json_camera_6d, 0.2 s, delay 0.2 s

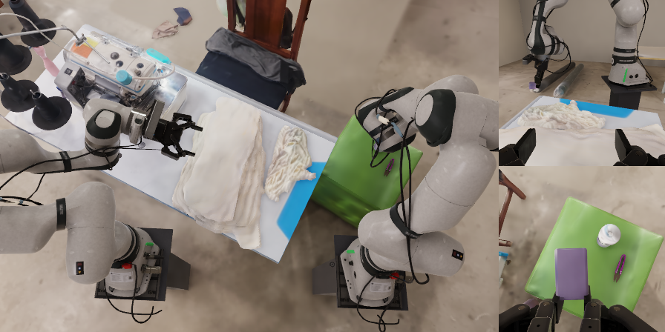R 538 -119 1454, 5 10 99, 98 17 -7, 26. L -162 -76 1184, 94 29 17, -21 91 -34, 89. Camera 1289, 0 -35 -94
{"right": {"position": [0.538, -0.119, 1.454], "rotation": [0.172, -0.981, 0.093, 0.984, 0.166, -0.067], "gripper": 0.026}, "left": {"position": [-0.162, -0.076, 1.184], "rotation": [0.256, -0.287, -0.923, -0.215, 0.914, -0.343], "gripper": 0.089}}

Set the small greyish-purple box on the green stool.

{"right": {"position": [0.553, -0.059, 1.600], "rotation": [0.267, -0.961, 0.077, 0.961, 0.259, -0.094], "gripper": 0.000}, "left": {"position": [-0.162, -0.077, 1.183], "rotation": [0.250, -0.288, -0.924, -0.210, 0.916, -0.342], "gripper": 0.089}}
